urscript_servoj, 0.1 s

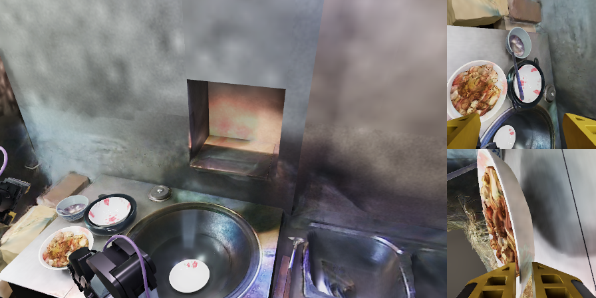R joints 66 121 58 39 7 93, 236 254 74, 47 78 -40, -21 -34 -92, 8. L joints 39 55 80 -67 11 -54, 210 356 347, 68 31 -66, 72 -17 67, 63. Camera -302 -391 943, 83 22 -52, 26 -97 0
servoj([1.1482, 2.1067, 1.0101, 0.6839, 0.1142, 1.6223]) # right
rq_move(232) # right
servoj([0.6733, 0.9673, 1.3971, -1.1692, 0.1889, -0.9402]) # left
rq_move(82) # left

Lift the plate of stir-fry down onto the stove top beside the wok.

servoj([1.1567, 2.2022, 1.0084, 0.7272, 0.0848, 1.6260]) # right
rq_move(255) # right
servoj([0.6748, 0.9709, 1.4034, -1.1726, 0.1958, -0.9330]) # left
rq_move(81) # left
